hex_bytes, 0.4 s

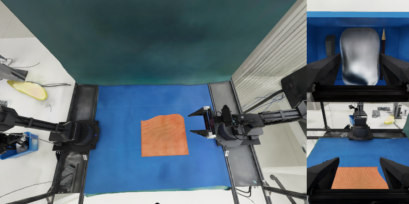R 179 673 177, -100 7 -4, -4 0 100, 69. L -863 931 96, 11 95 -30, -94 0 -35, 59. Camera 944, -2 92 40, 100 2 0

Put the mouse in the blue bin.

8008008008008008000007F07F981F8007FA7F8000
